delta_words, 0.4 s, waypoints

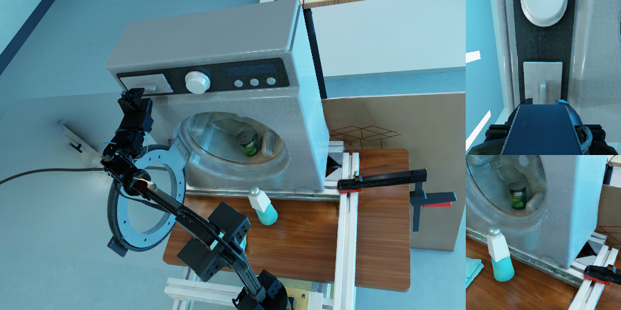R -357 495 584, 21 0 98, 0 100 0, 27. Camera 927, -25 76 60, 95 31 0

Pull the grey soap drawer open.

R right 6 up 1 away 19 tipaway 0 close 1
